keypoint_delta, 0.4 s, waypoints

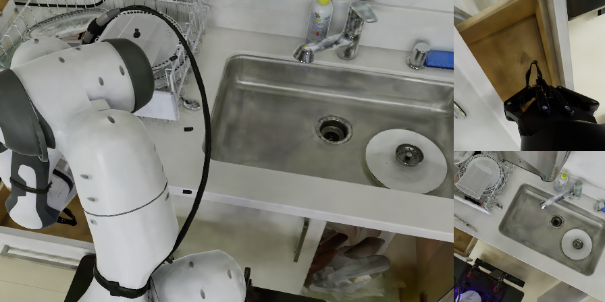R -442 1065 564, -1 100 4, -50 3 -86, 11. Camera 1155, 0 81 58, 100 0 0

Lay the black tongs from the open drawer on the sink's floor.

R515385522485500442506491456
